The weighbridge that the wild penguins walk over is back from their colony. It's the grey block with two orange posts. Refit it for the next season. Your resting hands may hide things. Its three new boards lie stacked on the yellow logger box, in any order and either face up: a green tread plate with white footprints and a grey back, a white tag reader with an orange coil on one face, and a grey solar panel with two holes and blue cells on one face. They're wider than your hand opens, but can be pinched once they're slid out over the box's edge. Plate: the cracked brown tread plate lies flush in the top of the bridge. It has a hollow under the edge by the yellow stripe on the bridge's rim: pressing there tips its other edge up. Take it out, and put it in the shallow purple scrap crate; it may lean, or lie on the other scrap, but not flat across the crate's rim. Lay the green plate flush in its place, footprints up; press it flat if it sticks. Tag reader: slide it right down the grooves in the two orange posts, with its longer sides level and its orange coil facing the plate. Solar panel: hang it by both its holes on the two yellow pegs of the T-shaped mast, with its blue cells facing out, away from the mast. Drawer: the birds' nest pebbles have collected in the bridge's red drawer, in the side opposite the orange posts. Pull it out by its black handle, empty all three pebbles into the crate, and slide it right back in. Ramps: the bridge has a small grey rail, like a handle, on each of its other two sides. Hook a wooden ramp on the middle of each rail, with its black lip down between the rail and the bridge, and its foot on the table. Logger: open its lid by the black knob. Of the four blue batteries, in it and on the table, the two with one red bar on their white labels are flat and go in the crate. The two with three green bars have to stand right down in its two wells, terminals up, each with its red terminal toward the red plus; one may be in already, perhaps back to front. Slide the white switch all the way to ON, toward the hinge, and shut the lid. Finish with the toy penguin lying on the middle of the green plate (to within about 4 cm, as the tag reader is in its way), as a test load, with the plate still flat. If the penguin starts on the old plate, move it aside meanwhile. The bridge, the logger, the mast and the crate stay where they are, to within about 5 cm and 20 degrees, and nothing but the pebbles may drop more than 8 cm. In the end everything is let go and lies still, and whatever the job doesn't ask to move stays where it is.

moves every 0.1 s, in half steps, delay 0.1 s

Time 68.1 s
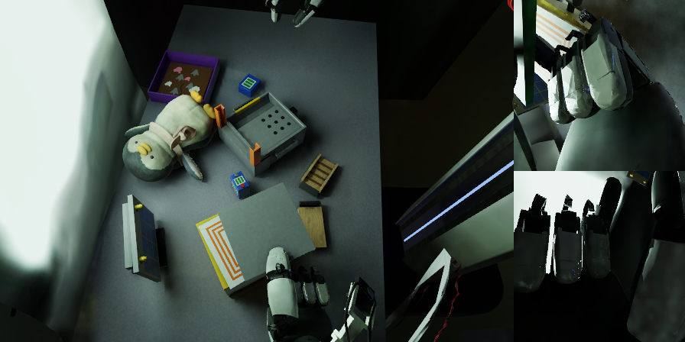C563 R518624406489562422589541520035 L509629279439493579507599514009

R523482424493484520500 L536464558523506491495
R523482422491484521500 L536462558524504493495
R517490449493490512500 L522476535516502495495
R519490449493490512500 L520480535516504495495
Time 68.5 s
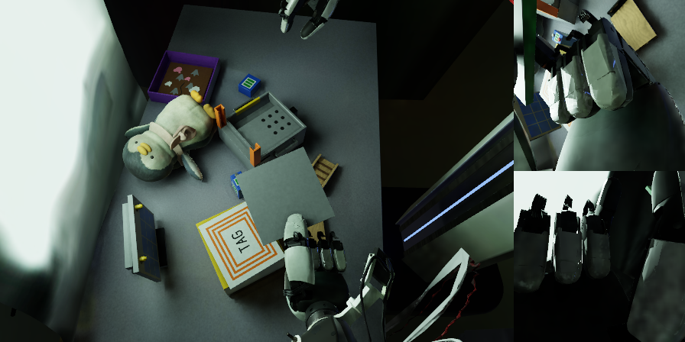C563 R522621393488558420580554527035 L516623290441485579515595529009

R518486439495488518500 L523476545518506497495
R523480424491486521500 L530472558524508495495
R527482420491486521500 L527474552522508495495
R527482420489486523500 L521480545518508497495
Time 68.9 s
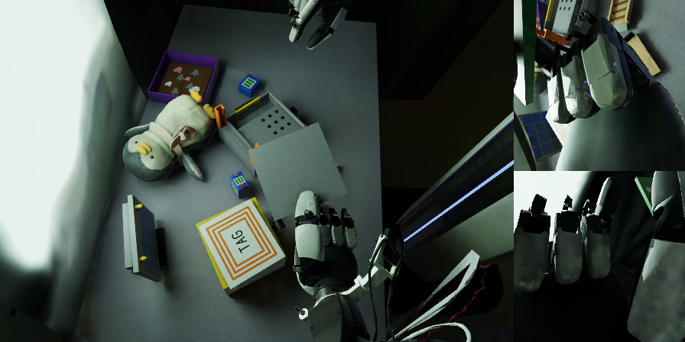C563 R525618383486556418570564532035 L520619299443477579518590539009

R527482422489486521500 L521484541516506497495
R529482422489486521500 L514490525510504497495
R529480422491486523500 L507496512
R529480422489486521500
